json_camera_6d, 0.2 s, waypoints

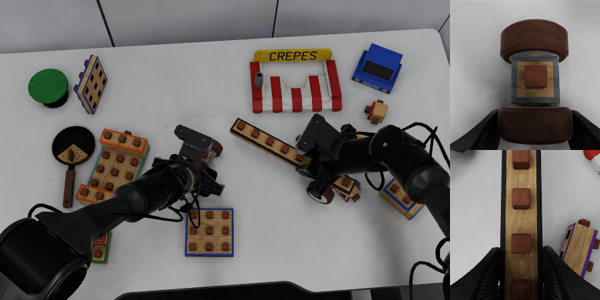R 154 23 887, -45 10 89, 51 -78 35, 31. L -56 45 979, 20 -6 98, 91 38 -17, 51. Camera 940, 0 -40 -92
{"right": {"position": [0.154, 0.023, 0.887], "rotation": [-0.731, -0.614, -0.299, 0.515, -0.783, 0.348], "gripper": 0.031}, "left": {"position": [-0.056, 0.045, 0.979], "rotation": [0.358, -0.925, -0.129, 0.912, 0.376, -0.166], "gripper": 0.051}}

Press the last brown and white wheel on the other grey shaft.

{"right": {"position": [0.113, 0.025, 0.901], "rotation": [-0.750, -0.584, -0.311, 0.477, -0.803, 0.359], "gripper": 0.000}, "left": {"position": [-0.056, 0.045, 0.979], "rotation": [0.358, -0.925, -0.129, 0.911, 0.376, -0.166], "gripper": 0.010}}
